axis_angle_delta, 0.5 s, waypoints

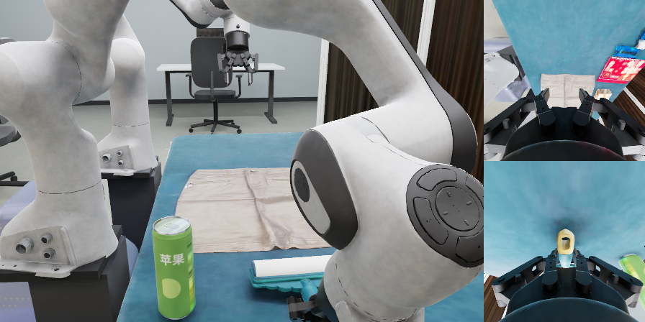R 420 -493 34, -6 60 -80, -100 -7 2, 29. L 336 363 261, 2 -44 -90, 100 5 0, 63. Camera 285 -919 408, 5 95 -31, 100 -5 0

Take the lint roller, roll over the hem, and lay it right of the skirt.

right position: 0.4 0.2 0.4; rotation: 0.78 -0.61 -0.16 2.4; gripper: 0.0
left position: 0.0 0.0 0.0; rotation: -0.20 0.97 -0.14 0.1; gripper: 6.4
